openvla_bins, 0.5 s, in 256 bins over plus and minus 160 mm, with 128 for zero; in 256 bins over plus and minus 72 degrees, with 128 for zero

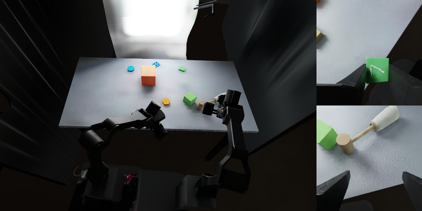R 323 33 902, 13 -2 99, 96 26 -12, 69. L 4 116 988, 42 23 88, 55 70 -45, 24. Camera 929, 3 -54 -84

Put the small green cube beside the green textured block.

128 128 128 128 128 128 204 128 123 120 128 128 128 55
